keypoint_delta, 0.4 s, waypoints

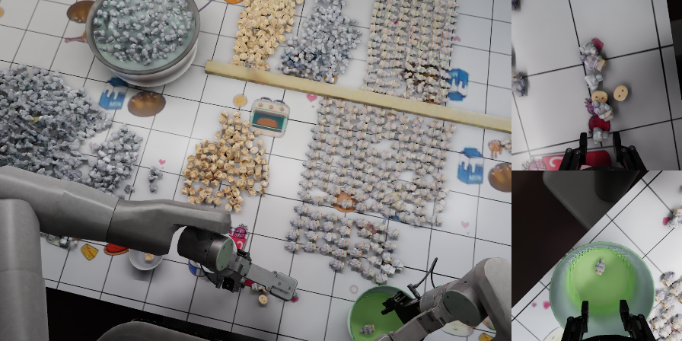R 270 960 8, -22 97 -14, -57 0 82, 39. L -28 1075 103, 24 97 -10, -38 0 -92, 33. Camera 1104, 0 95 31, 100 0 0

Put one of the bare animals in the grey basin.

R500500500497500504503500496 L500510499502500504499500496
